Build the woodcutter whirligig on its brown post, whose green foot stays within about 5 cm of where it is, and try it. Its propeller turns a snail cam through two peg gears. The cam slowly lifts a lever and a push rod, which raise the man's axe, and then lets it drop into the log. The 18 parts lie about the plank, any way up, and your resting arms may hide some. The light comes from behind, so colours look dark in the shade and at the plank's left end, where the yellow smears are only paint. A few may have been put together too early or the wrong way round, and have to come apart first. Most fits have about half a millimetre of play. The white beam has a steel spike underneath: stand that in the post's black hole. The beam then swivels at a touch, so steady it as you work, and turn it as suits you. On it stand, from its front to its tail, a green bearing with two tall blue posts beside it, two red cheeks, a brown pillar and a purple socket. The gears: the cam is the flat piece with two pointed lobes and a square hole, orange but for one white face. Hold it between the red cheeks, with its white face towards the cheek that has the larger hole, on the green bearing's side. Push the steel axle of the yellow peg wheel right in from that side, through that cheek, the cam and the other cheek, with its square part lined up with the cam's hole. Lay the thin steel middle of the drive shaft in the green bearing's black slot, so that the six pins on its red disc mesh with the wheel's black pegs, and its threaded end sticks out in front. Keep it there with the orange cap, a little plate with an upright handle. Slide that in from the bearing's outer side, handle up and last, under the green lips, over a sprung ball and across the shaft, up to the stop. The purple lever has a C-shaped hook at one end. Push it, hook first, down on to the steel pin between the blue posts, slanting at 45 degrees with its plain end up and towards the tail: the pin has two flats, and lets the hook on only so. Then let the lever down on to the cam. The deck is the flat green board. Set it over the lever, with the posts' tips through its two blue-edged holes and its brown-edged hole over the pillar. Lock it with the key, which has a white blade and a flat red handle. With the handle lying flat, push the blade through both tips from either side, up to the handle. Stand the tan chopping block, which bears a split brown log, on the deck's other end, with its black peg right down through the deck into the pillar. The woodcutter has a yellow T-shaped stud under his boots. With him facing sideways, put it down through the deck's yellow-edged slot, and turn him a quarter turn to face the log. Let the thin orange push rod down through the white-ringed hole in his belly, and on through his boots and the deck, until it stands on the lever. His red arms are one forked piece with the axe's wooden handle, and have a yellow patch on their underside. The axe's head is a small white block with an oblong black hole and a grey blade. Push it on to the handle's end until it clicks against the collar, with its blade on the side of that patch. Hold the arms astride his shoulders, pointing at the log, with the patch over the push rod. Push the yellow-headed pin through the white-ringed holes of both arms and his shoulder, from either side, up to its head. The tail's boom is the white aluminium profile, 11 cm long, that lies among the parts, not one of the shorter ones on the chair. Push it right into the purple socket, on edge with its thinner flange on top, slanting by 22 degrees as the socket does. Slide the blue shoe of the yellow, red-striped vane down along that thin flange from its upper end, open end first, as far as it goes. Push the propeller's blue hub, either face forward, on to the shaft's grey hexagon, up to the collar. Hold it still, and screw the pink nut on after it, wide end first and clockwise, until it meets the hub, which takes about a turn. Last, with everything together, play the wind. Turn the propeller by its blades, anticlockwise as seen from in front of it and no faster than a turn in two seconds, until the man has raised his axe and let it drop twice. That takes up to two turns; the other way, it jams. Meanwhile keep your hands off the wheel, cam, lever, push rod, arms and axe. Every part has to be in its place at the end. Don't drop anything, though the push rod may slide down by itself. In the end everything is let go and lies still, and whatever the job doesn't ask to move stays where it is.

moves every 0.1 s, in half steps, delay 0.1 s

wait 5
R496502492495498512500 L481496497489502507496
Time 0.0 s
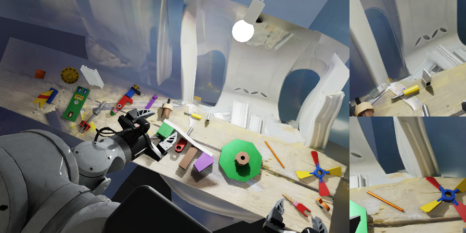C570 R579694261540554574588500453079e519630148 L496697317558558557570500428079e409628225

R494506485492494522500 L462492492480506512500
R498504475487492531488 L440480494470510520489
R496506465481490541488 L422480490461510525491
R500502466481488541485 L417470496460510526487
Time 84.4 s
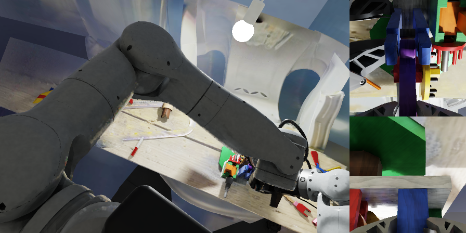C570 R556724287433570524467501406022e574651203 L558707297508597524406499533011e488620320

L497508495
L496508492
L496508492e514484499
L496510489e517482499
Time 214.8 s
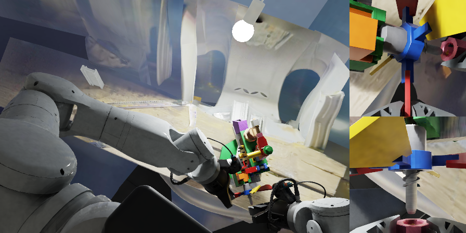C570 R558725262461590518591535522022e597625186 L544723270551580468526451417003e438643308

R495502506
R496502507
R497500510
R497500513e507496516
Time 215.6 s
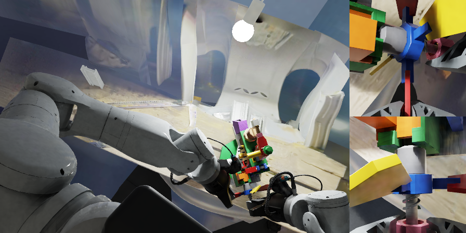C570 R557725266461590518591535522022e597626190 L544723270551580469526451417003e438643308

R497500513
R497500513
R497500513
R497500513e507492516
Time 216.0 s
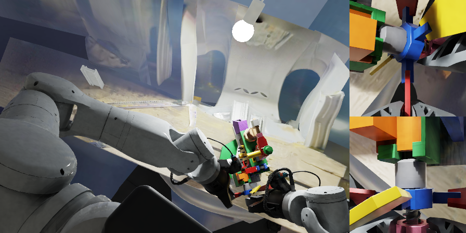C570 R557725268461590517591535522022e597627192 L544723270551580468526451417003e438643308

R499498510e508490512
R500500500500500500490
R500500500
hold
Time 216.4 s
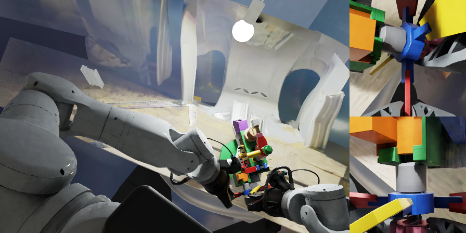C570 R556725268460590516591536521022e598626194 L544723270551580468526451417003e438643308

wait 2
R497500500494500529490
R496498502488500558490
R500500503483500567490
R499502504483500567490
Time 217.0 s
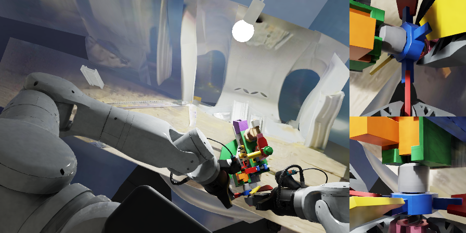C570 R556724268437577512577561518022e597627200 L544723269551580468526451417003e438643308

R499502504482502568490
R498502506480502567490
R500504506488500539490
R499504504494500516490e451528561
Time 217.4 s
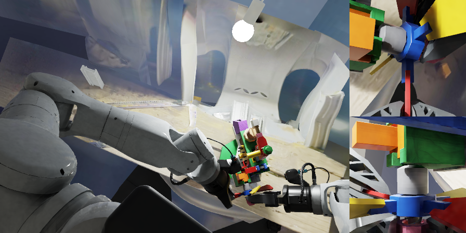C570 R555724269410543506543590510022e590636219 L544723269551580468526451417003e438643308

R499506502
hold
hold
hold
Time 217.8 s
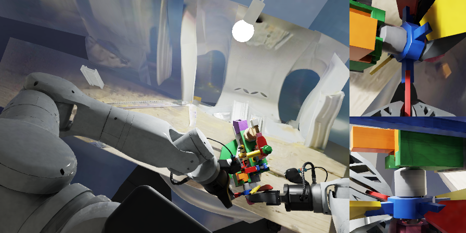C570 R555724269408539505540591509022e585639226 L544723270551580468526451417003e438643308

R497502500500500500524
R499502502500500500524
R498500499499500502519
hold
hold
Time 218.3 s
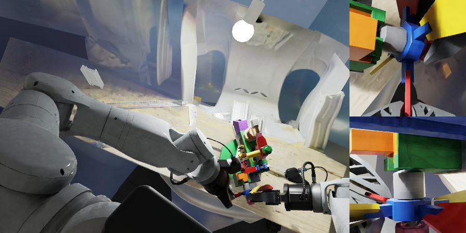C570 R555724269408539505540591509044e585639226 L544723270551580468526451417003e438643308

hold
hold
R503498497520512464500
R505502494535522440500
R508478491535522443500e581424304
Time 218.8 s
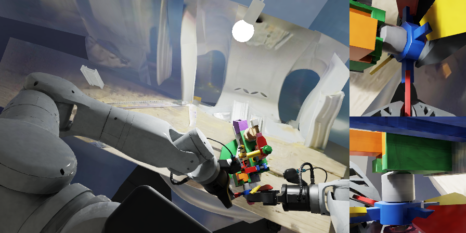C570 R555727270412547510548587511044e588637219 L544723270551580468526451417003e438643308

R504472493548526428500e550422304
R501474496554528420500e522424318
R494474495540520443500e505446376
R491476492546518442500e494456401
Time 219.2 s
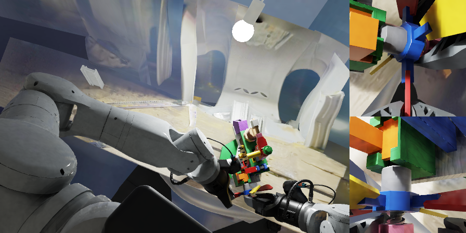C570 R558726270442573537582554521045e597626190 L544723270551580469526451417003e438643308

R491486495555514431500
R482496485556508430500
R482500485555502431500
R482504485555496431500
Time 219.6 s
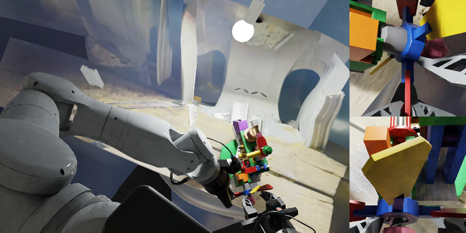C570 R559723271486568572597495524045e594623176 L544723270551580469526451417003e438643308

R483508486553490430500
R485512487550484427500
R489512491549478426500e434574510
R494510492546472424500e439566517
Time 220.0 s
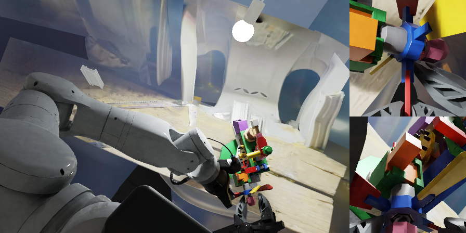C570 R557722271506532594575436517045e585635176 L544723270551580469526451417003e438643308

R502512491541472423500
R505512497521484453500
R504510501503496487500
hold
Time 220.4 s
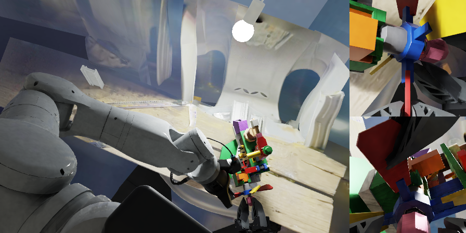C570 R557723270500509600541409508045e576645180 L544723270551580469526451417003e438643308

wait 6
R503500497503504500500
R505500494503506500500
R502502494502504501460
R501502496500502500460
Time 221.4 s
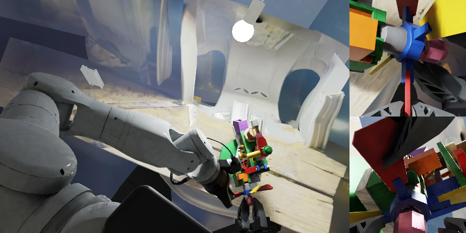C570 R557723270501507600541409506038e575645181 L544723270551580469526451417003e438643308

R500502500500500500470
R500500500500500500478
R500500500500500500478
R500500500500500500478
R502500501494500532490
R500500500486498564490
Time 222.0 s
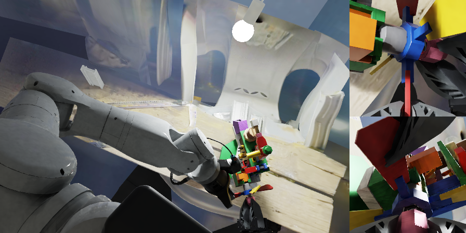C570 R557723269501509600546411507023e576645180 L544723270551580468526451417003e438643308

R502498501482498574490
R503498503482498574490
R502496501484498572490
R502498501484498572490
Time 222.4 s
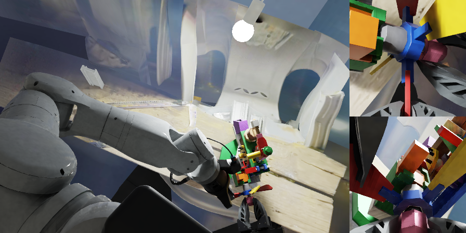C570 R557724269492520598585450517023e582639178 L544723269551580468526451417003e438643308

R502498501485498574490
R502498501484496572490
R502498501484496572490e514490509
R500498503485496574490e505498507
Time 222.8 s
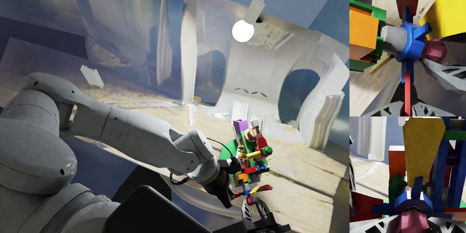C570 R556724269479524595598504521023e586636180 L544723269551580468526451417003e438643308

R502498501484498578490
R502498501483498582490
R500496503482498587490
R503496503482498587490
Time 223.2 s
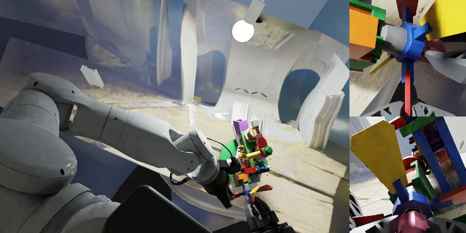C570 R556723270465520592581555519023e586637182 L544723269551580468526451417003e438643308

R502498501484498578490
R499500502482498574490
R499502502482498574490
R499502502485496574490e454546537
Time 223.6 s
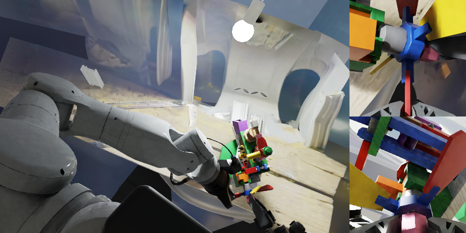C570 R557723270456508589535593509023e582643188 L544723269551580468526451417003e438643308

R499502502485498574490e446548546
R499500502484500575490
R497502500491500542490
R497502500497500510490
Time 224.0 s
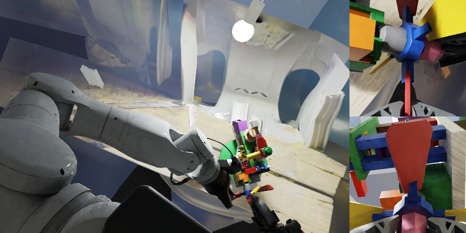C570 R557723270454494588485599499023e573651196 L544723269551580468526451417003e438643308

hold
hold
hold
hold
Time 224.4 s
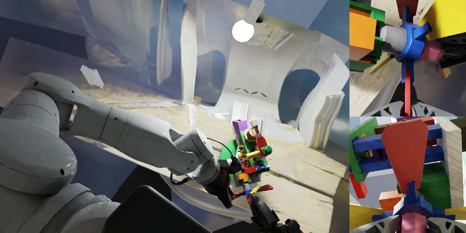C570 R557723270454494589483599498023e572652197 L544723269551580468526451417003e438643308

hold
R498500499502500501522
R498500499502500501522
R497502500500498500518
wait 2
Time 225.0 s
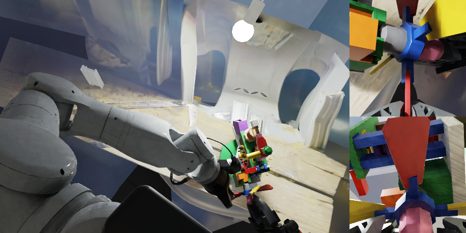C570 R556722270453493588482598499044e572652197 L544723270551580468526451417003e438643308

R504500501
R504502501
R503500500506502458500
R501500498513502417500
R509490495519502406500
R503490500522500409500
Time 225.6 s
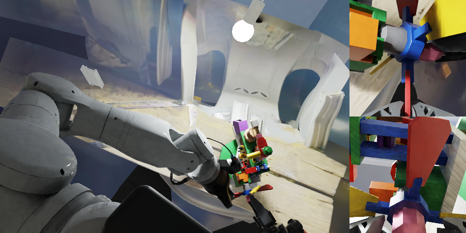C570 R556724270454507588522597504044e579646189 L544723270551580468526451417003e438643308

R500492500523500410500
R500494497523500410500e516466456
R498496496522500409500e508472462
R503494500525502408500
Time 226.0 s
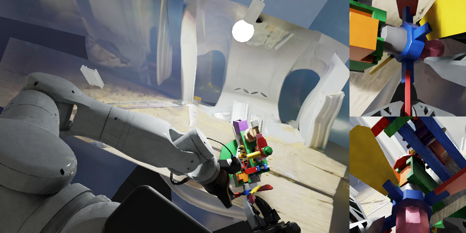C570 R556724270463522590579558518044e585637180 L544723270551580468526451417003e438643308

R503492500523502410500
R498494499523502407500
R500492500527502400500e467512467
R502490501530502389500e456522468
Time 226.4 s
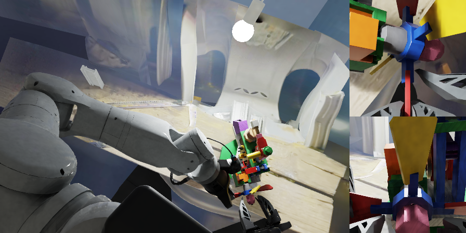C570 R557725270478527594597500523044e584636176 L544723270551580468526451417003e438643308

R503486503534502382500e448530475
R503482503535502378500e445538485
R503482500535502378500e443542496
R498488499533500386500e444544511
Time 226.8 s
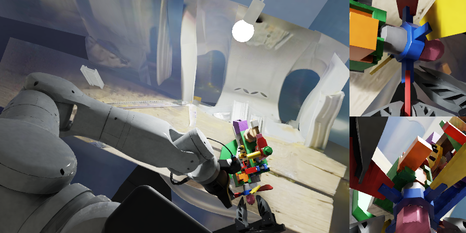C570 R557724271495520598571432517044e576641173 L544723270551580468526451417003e438643308

R497500497525500401500
R504504498522502406500
R503504500512502448500
R504504501505502488500
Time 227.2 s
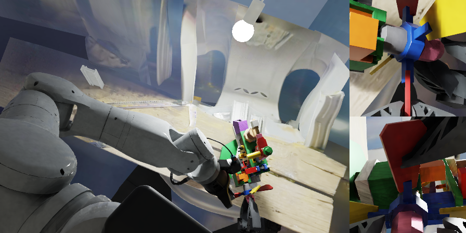C570 R556722270503502600510401502044e567648177 L544723270551580468526451417003e438643308

R506500502
R506498502
R506498502
R506498502
